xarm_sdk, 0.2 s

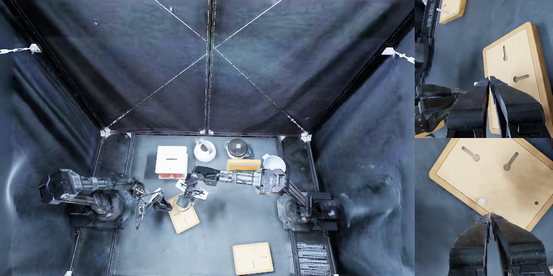R 21 77 80, -36 18 -91, 43 90 0, 0. L -19 165 105, -42 -78 -45, -25 58 -77, 0. Camera -215 15 1235, 45 -2 -89, 1 -100 2
right.set_servo_cartesian([21.3, 77.1, 80.1, 179.8, -24.0, 154.6])
right.set_gripper_position(0)
left.set_servo_cartesian([-19.1, 165.4, 105.2, -120.4, -26.4, 166.2])
left.set_gripper_position(0)

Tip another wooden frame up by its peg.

right.set_servo_cartesian([16.5, 79.3, 83.9, 179.6, -24.4, 154.9])
left.set_servo_cartesian([-18.3, 166.3, 102.9, -120.8, -27.3, 166.5])
